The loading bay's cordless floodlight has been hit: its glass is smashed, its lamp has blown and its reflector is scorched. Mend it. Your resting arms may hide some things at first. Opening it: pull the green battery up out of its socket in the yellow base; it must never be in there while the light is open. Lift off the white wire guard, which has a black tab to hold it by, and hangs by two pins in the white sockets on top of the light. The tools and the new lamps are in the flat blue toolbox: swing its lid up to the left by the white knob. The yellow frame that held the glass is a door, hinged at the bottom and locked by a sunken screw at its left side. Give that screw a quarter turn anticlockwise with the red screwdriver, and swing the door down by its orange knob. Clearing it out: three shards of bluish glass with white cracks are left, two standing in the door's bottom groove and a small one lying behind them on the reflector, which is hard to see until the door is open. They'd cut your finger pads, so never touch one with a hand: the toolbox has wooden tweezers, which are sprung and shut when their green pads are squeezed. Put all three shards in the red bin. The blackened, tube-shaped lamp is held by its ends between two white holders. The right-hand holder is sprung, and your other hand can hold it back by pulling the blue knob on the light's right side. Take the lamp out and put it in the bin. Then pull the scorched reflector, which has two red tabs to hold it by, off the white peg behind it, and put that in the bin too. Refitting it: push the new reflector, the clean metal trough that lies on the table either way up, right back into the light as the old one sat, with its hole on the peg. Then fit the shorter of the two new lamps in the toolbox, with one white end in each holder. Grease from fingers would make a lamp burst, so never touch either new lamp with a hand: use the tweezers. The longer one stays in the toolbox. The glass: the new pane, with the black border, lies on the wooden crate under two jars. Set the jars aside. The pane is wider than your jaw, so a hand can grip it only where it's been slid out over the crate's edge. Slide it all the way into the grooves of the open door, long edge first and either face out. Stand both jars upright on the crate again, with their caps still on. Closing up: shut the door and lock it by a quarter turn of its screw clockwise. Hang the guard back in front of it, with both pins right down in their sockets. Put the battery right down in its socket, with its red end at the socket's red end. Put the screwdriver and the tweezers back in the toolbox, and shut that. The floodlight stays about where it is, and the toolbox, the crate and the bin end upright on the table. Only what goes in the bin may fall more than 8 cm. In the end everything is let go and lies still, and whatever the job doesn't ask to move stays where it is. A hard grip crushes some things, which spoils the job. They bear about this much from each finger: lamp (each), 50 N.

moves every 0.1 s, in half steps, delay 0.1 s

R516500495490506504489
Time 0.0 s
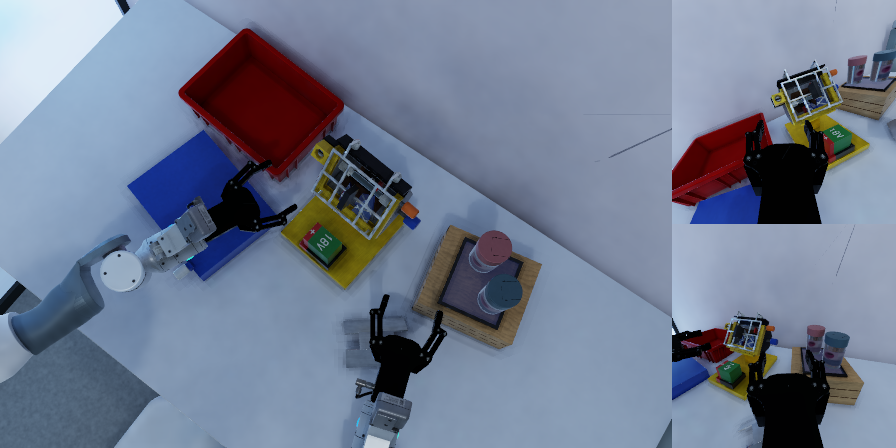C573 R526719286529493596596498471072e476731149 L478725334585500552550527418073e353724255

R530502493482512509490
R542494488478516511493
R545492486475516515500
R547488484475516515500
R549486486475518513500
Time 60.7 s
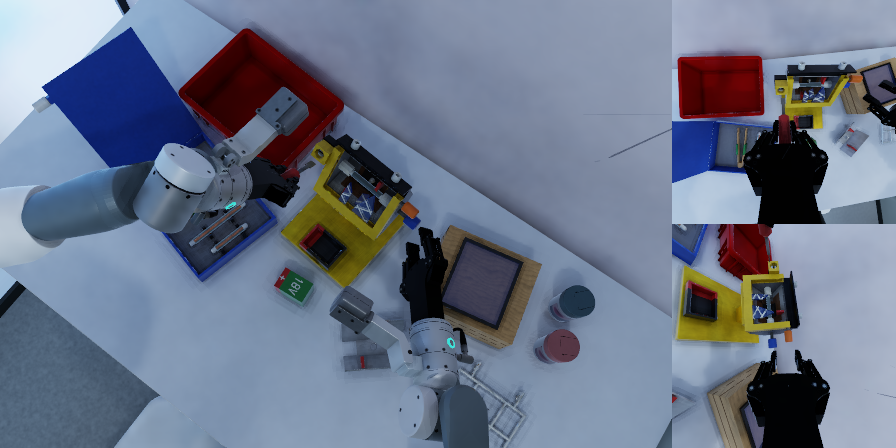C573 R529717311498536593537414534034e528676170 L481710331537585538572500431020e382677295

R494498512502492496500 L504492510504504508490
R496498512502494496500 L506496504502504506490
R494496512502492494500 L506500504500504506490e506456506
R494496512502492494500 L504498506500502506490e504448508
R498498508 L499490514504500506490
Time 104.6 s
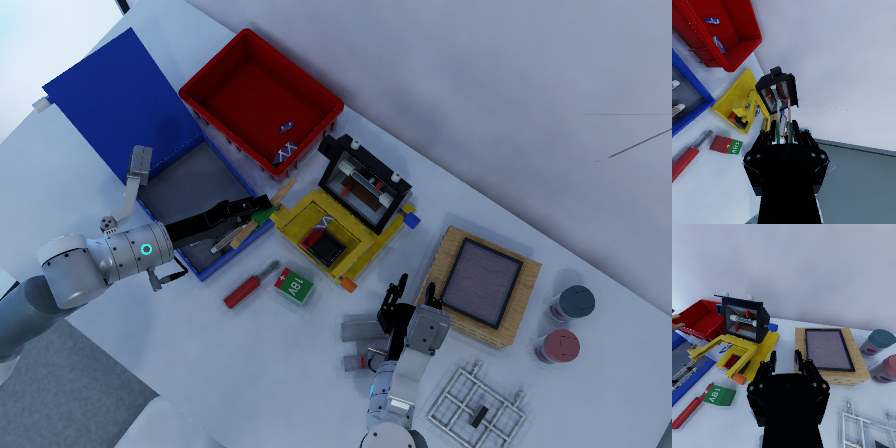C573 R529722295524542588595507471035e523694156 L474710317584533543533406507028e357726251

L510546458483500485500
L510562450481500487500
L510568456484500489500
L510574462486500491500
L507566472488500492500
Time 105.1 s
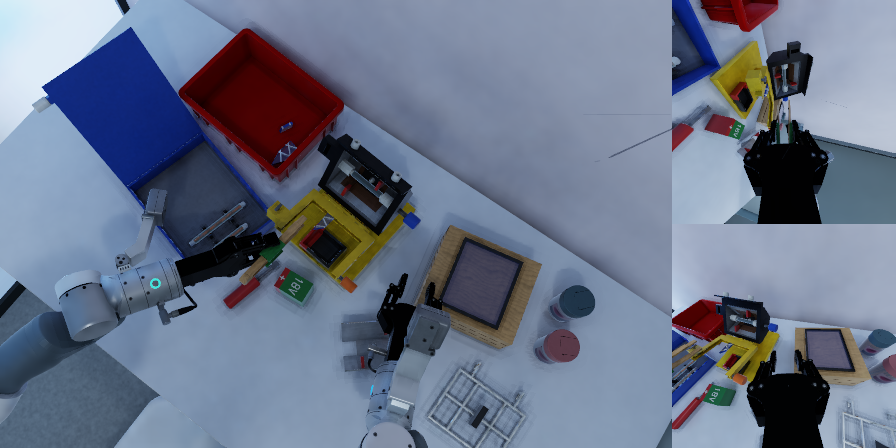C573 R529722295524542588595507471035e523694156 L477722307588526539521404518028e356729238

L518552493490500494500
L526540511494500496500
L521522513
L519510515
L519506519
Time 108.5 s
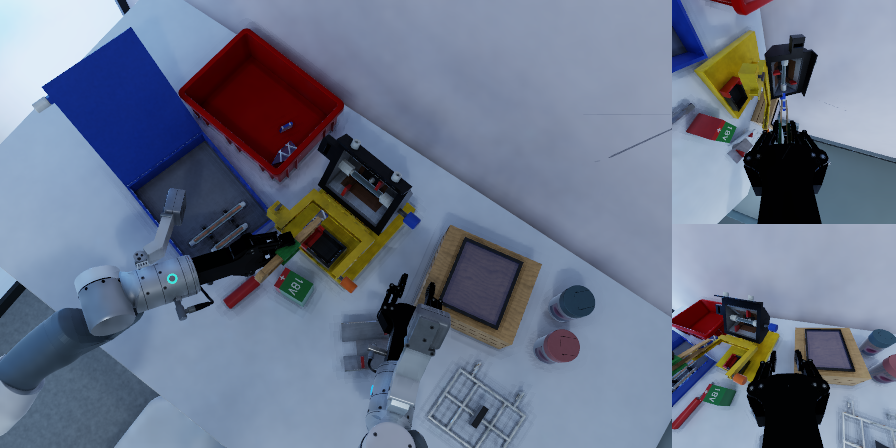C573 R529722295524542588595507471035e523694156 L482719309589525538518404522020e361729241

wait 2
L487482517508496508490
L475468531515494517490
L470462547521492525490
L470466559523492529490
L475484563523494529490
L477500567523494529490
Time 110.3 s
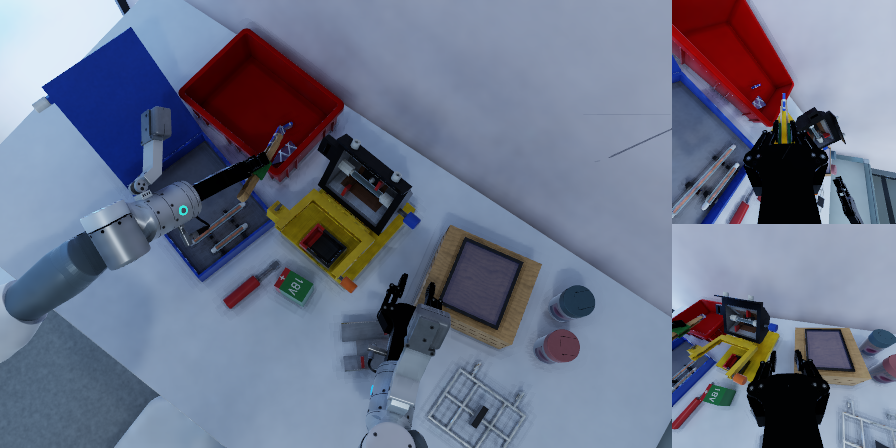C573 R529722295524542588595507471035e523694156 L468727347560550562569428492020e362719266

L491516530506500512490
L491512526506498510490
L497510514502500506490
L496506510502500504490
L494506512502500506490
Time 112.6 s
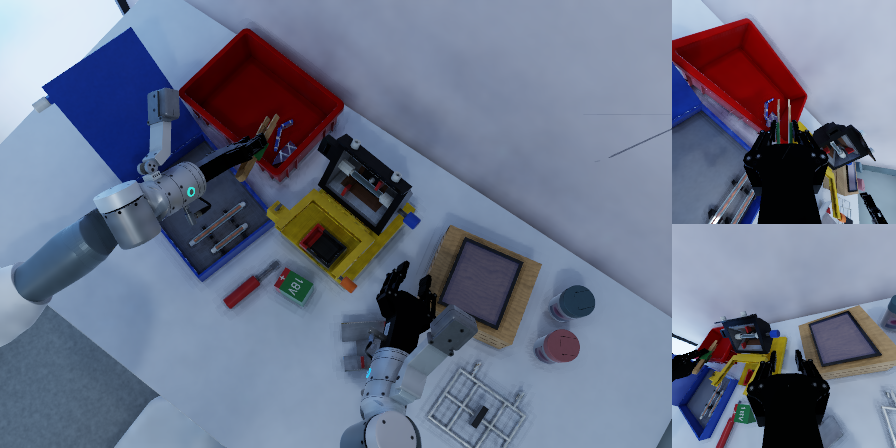C573 R528723300525541588579544457035e519701161 L465731356554553565577437488028e364716270

R499506516509518534500 L511486482492500494500
R499506516509518534500 L523474463483498487500
R501504514509516532500 L534460449479498481500
R499506514509516530500 L536460442475500479500
R500504510507512520500e479524513 L526470457481500485500
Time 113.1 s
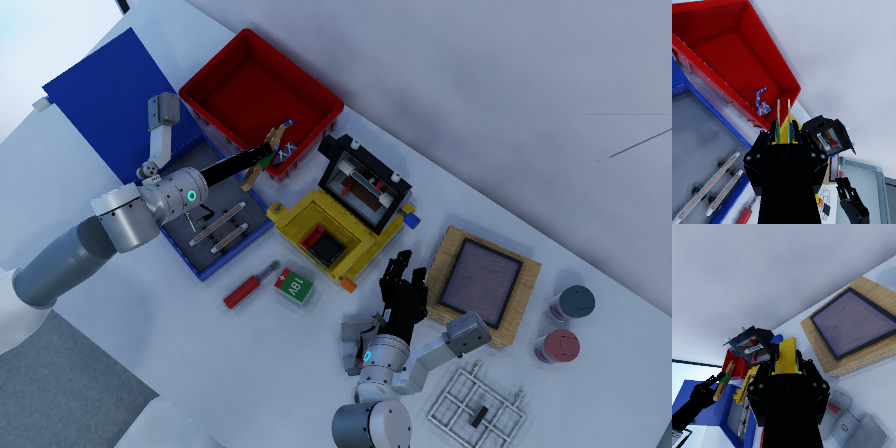C573 R528724304527541587556568452035e514707165 L470726346559557558570429499028e368718269

R496504510507510520500 L526472457481498485500
R500506510507514526500 L532468445477498481500
R500504508505510520500 L526472455483500485500
R500504510507512522500 L526478457481500485500
R500504512509516530500 L534476449475500481500
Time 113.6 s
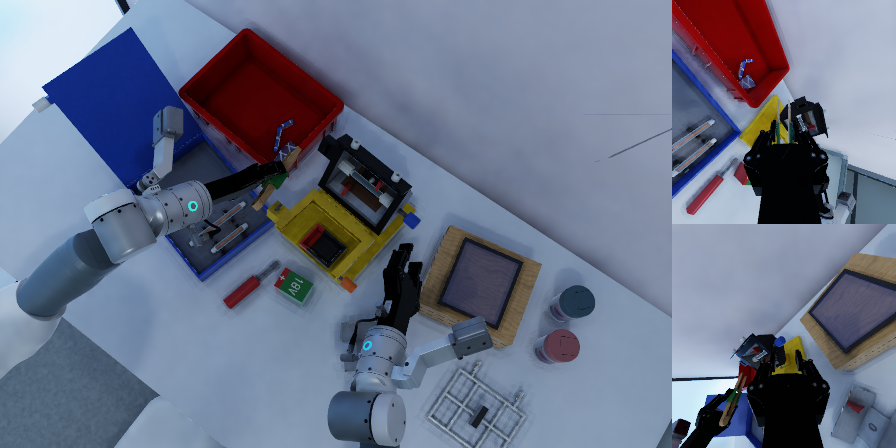C573 R527724306528540587537579451035e509712169 L476720336565558549561422512028e373720266

R498506510505510520500 L528480461483500485500
R500504510507510520500 L531484465481498485500
R500504512509516528500 L540484454473498481500e522502493
R499506516509518534500 L554482452471500477500e524498495
R497506516509516534500 L556486462473500477500
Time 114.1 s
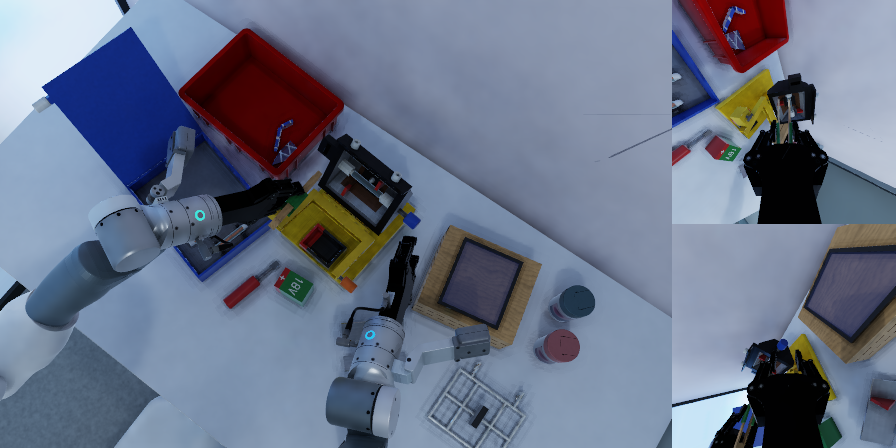C573 R527725310529541587510589455035e504716174 L486715325574556537547417530028e380720263

R499504516509518534500 L559496474473500481500
R499506514509518534500 L557502484475498483500
R499506516509516532500 L548510504486498489500e511486518
R501506514509516530500e461518526 L539520516492500492500e499482530
R505510522507512520500e467512529 L523524529
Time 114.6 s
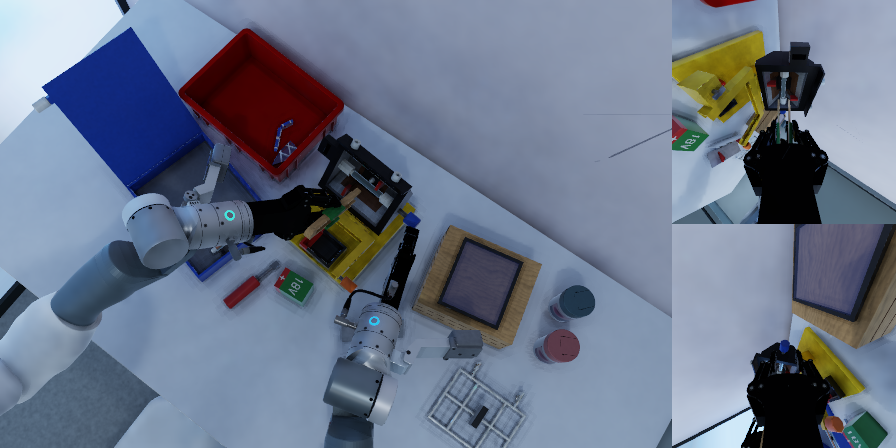C573 R527726314530542586478591464035e497719180 L499717323581551529537418544028e386719263

R507516528504506512500 L519520523
R509512526502504508500 L517514515
R507504518 L512508508
R507502516 L510504504e495490516
R507502514 L510502504e493490518
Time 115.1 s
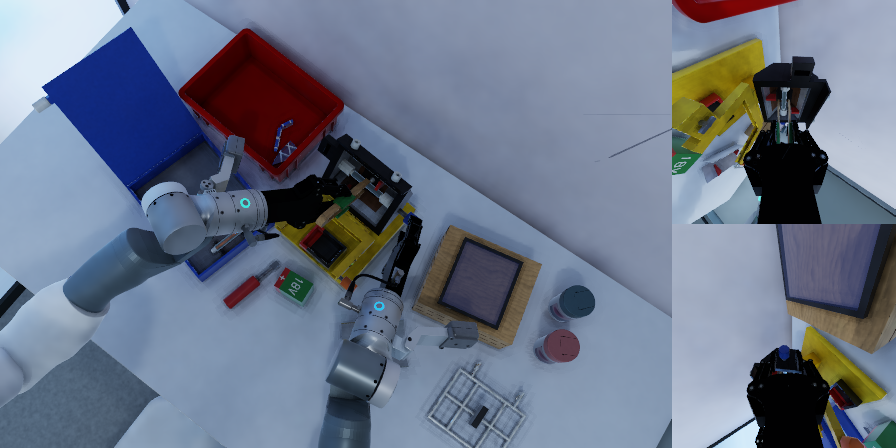C573 R528730319530542586471589466035e493720186 L502721326581551528536418545028e386717266

R505502514 L504504510
R505502516 L504504508
R505504516 L506504504
R505504514 L506504504
R502502508 L506502500
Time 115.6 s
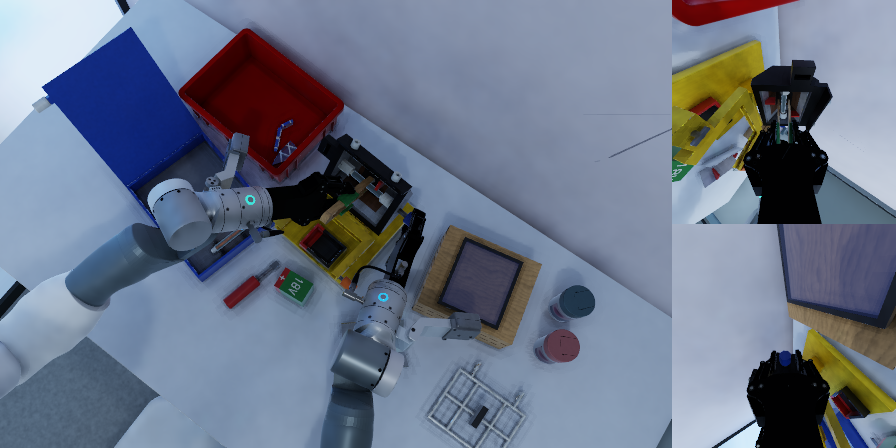C573 R529731322530542586471589466035e493719188 L503722329580552529537418544028e386716268

R500498504 L504498498
R498496502 L504498496
R498496502 L502498498
L502498498
L502498498
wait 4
R496500502500498500465 L500500500500500500472
R494500502502498500465 L498500500502500500472
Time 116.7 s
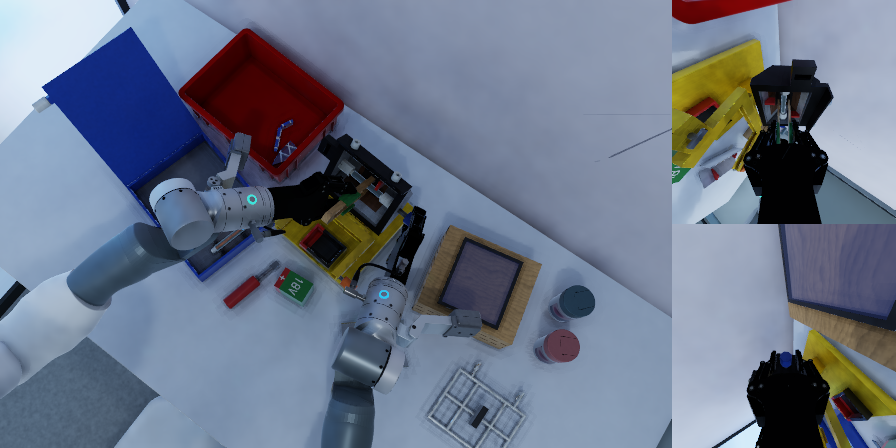C573 R529731323529542586471590466023e493719189 L503722329581552529537418544023e386715268

R498500502502498500477 L498500500502500500478
R498500500500500502480 L498500500500500502478
R498500500500500500480 L498500500500500502478
R498500500500500500480
R502500498
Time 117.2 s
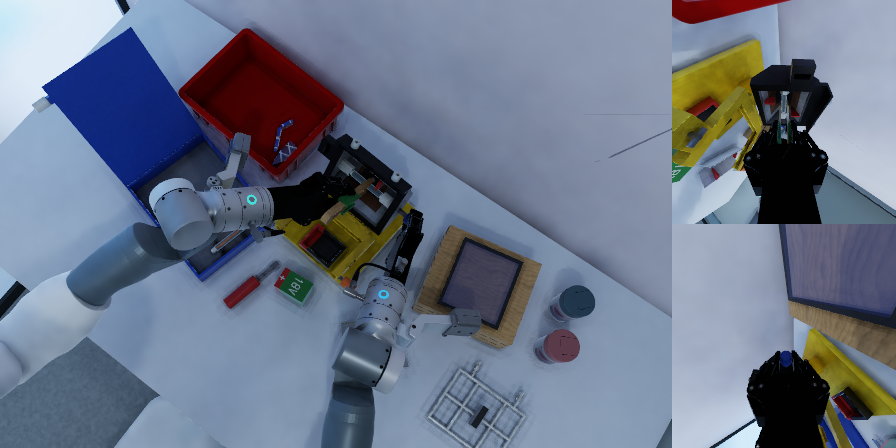C573 R529731323529542586471590466021e493719189 L503722328581552529537418544023e386715268

R506500494
R510500492
R513500487
R515500487 Le492496508
R514500489 Le490496508
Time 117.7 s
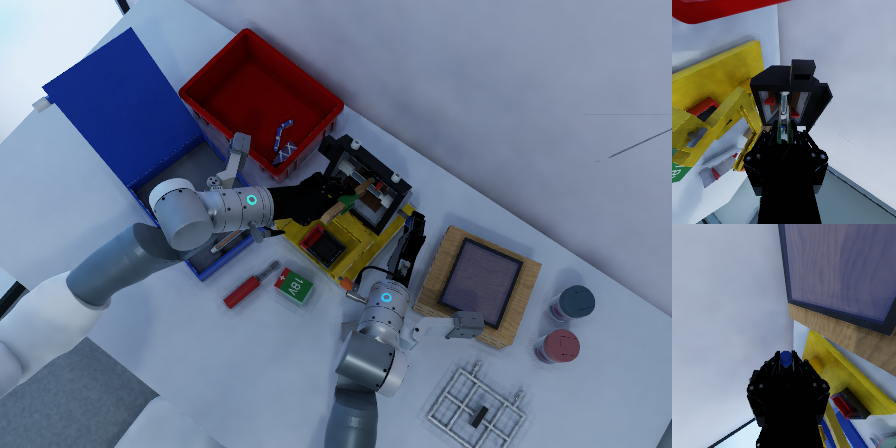C573 R530731321528541586471590466021e493719188 L503722328580552529537418544022e386715268

R512500494
R510500494
R510500494
R508500496
R508500496 L500500500498502498490
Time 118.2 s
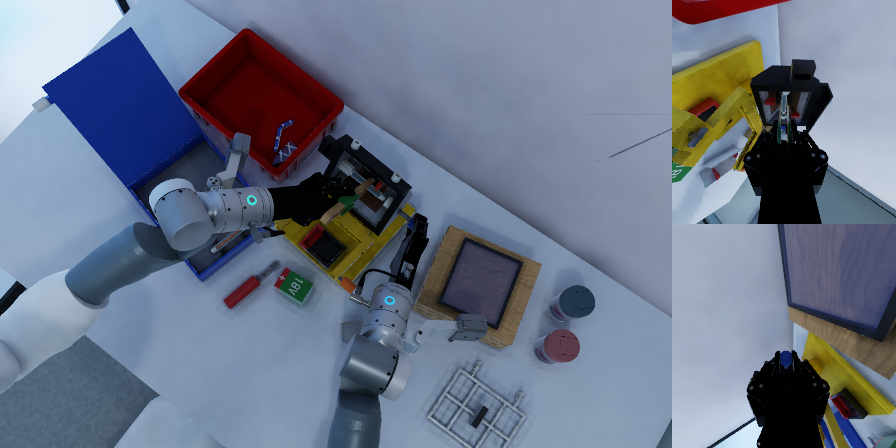C573 R531731321528541586471590466021e494719187 L503722328580552529537418544022e385715269

R508500496 L498498500498506496490
R508500496 L494498502496510494490
R506500496 L492498502494514492490
R506500498 L494500502492516492490
R504500498 L494500502492514492490e512500496
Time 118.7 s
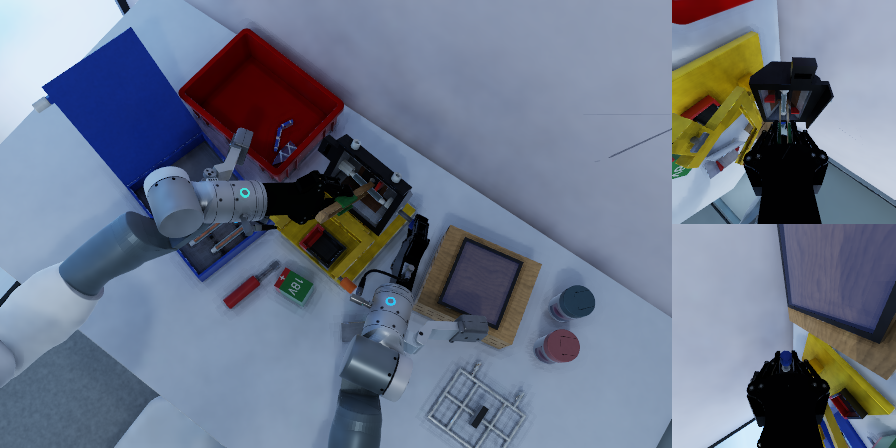C573 R531731320528542586471590466021e494719187 L503722328586548518537418544022e384715270

L496496500494510492490e518504489
L500496494494508494490
L498496488496506496490
L494492490
R500500502 L487488485e505512482
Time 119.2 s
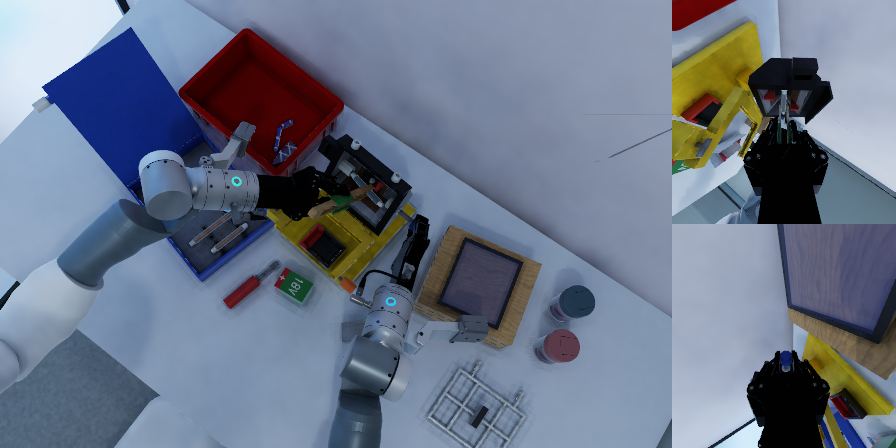C573 R531731320529542586471590466021e494719187 L501720327588546511537418544022e385715269

R496500504 L483484481e503516478
R492500508 L485480473
R492500508e506494506 L485482475
R492500508e506494504 L487484479
R496500506 L489490486
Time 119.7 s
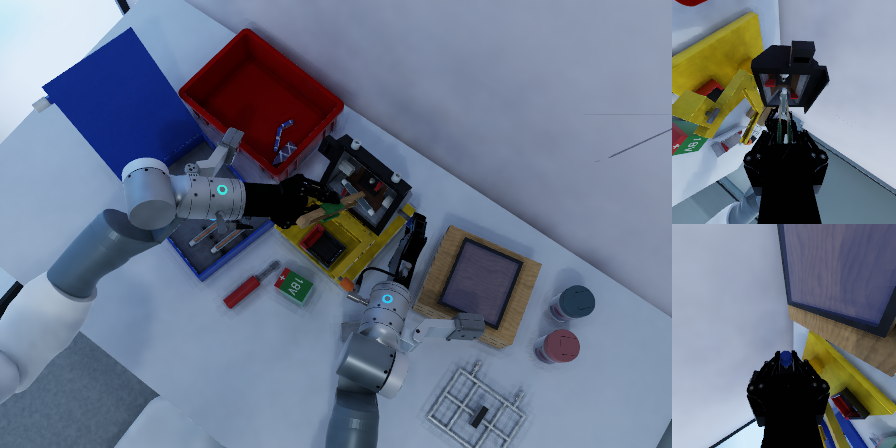C573 R530731321529542586471590466021e494719187 L497716322588546511537418544022e384718265

R496500504 L492492488
R496500504 L492492490
R496500504 L492492488
R494500506 L492492488
R494500506 L492492488
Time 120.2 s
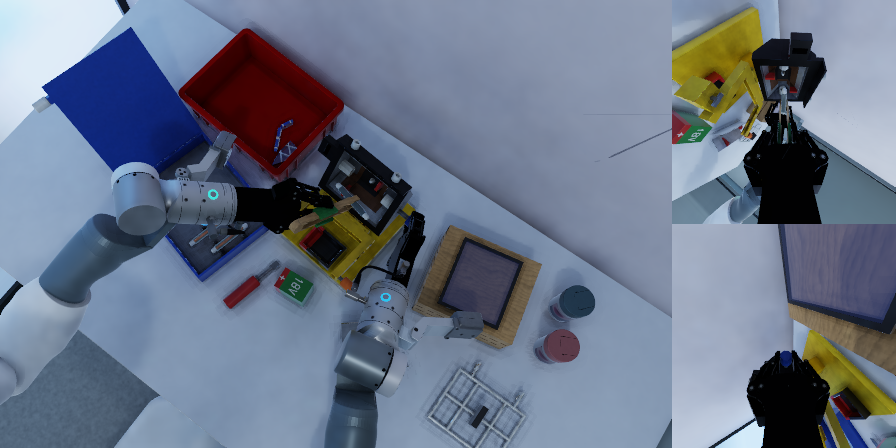C573 R529731322529542586471590466021e494718188 L495714320588546511537418544022e383719265

R496500504 L494494492
R496500504 L498498496
R496500504
hold
hold
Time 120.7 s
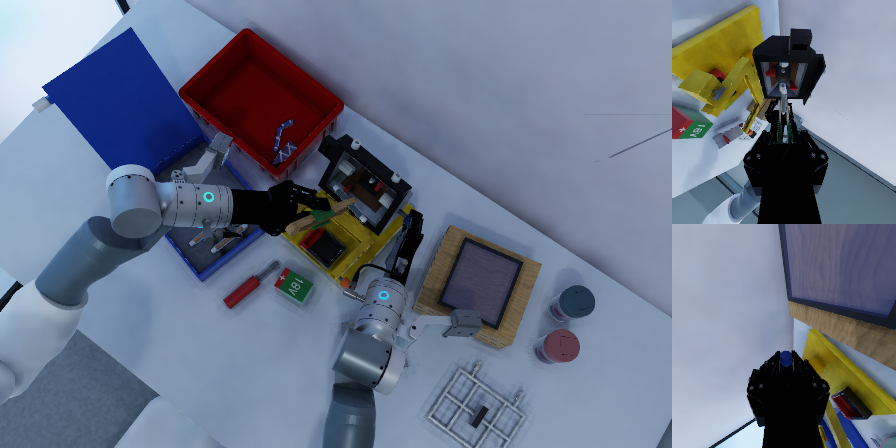C573 R529731322529542586471590466021e494718188 L495713319589545511537418544022e382719264

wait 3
R498500502500500500514
R498500502500500500514
R498500502500498500512
R492500502
R496500502
hold
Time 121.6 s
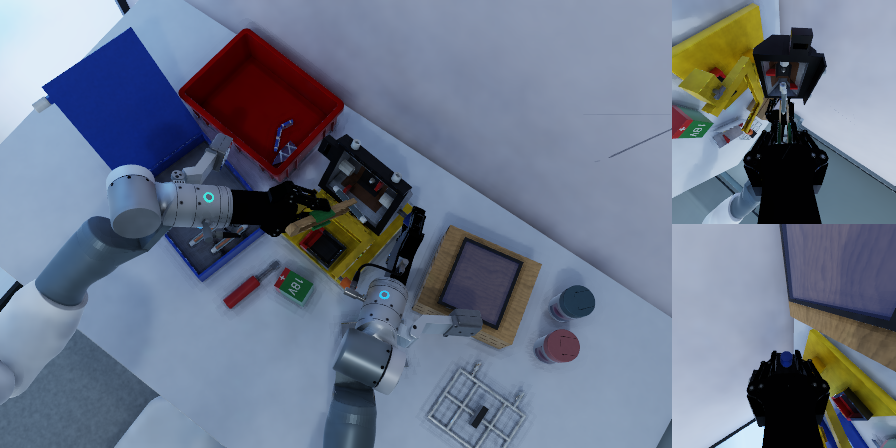C573 R529730323529542586472590466034e494719187 L494713319589545511537418544022e382719264

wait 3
R489488474
R480476449
R486482455
R483488473491496486500
R477488479483492475500
R472482489483488469500 L485504513508502510490
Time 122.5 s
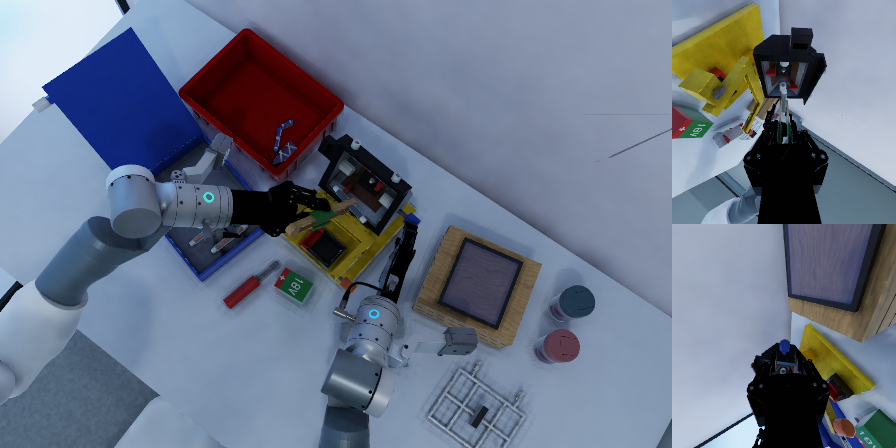C573 R524727314530545584481589459034e497719182 L494713319589545511537418544022e381719265

R474482497483488469500 L469510527517506517490
R474486501481488469500 L458506540523506523490
R476486503483486469500 L452508544525506527490
R478488505483486469500 L450502544527508527490
R480490503481488467500 L450500546527508527490
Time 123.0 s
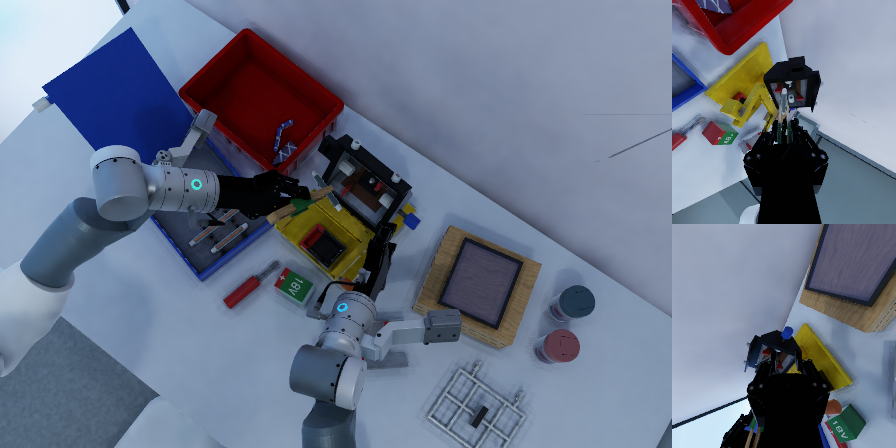C573 R518724313534550580511582444034e502714185 L484716327579560515556421526022e377714272

R480488507481488467500 L452500548527508525490
R480490509483488469500e505482524 L454500548525508525490e464456548
R482490509483488469500e503484526 L454504554525508527490e462450550
R478494511481488471500 L454502560529508529490
R483492513481488469500 L461508564527506527490
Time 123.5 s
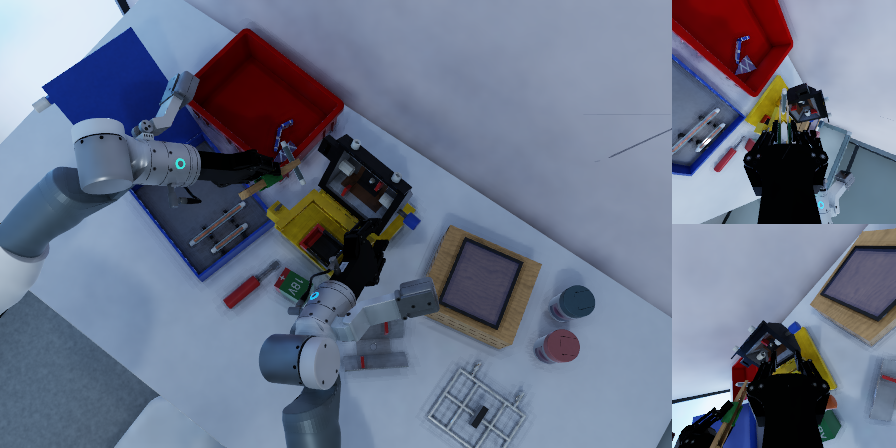C573 R514722315541553575538564434034e504709190 L472717339564573525574433503022e370705282

R485490515483488469500 L467514565525508525490
R490494510489492482500 L480510543515504515490e483464525
R492494510489492482500 L486516543513502513490e485464525
R492496512487492477500 L482526555519504519490
R490494512489494480500 L484524547515504515490
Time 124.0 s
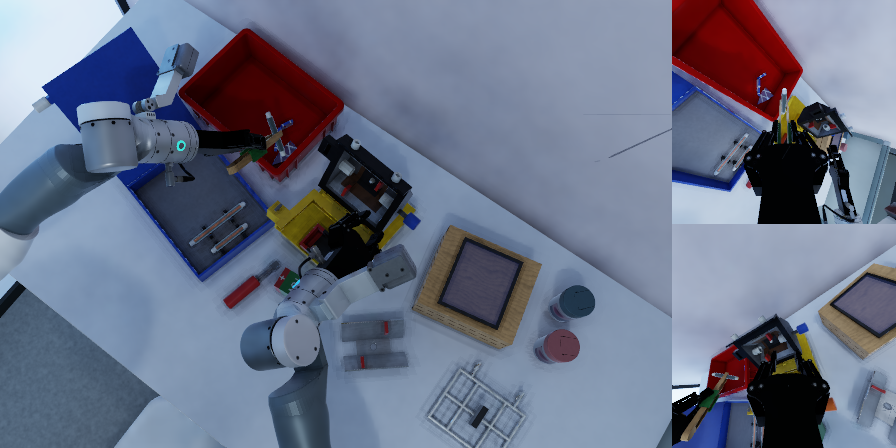C573 R511721317546553571556545431034e505704196 L466722352553578535585448489022e368698288

R491494514487492481500 L493522532508504510490
R495494516487490477500 L493524530508502510490
R495494514489492480500 L495522524506502508490e496484510
R495496516487492479500 L502510510e494484508
R495492520485492475500 L496502508
